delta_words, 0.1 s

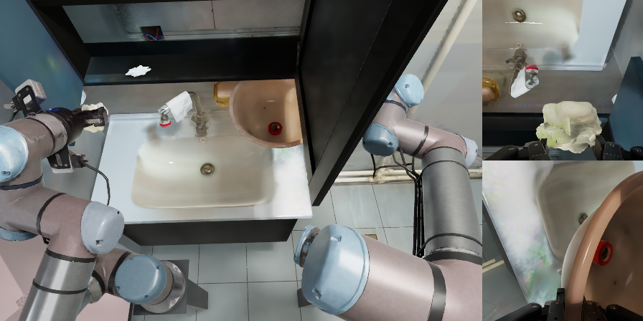R 222 759 562, -51 80 33, -77 -59 23, 16. L -380 554 442, -3 63 77, -100 0 -4, 50. Camera 1008, -2 88 48, 100 2 0

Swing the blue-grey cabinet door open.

R right 0 close 16 L right 29 up 43 away 27 tipaway 0 close 40
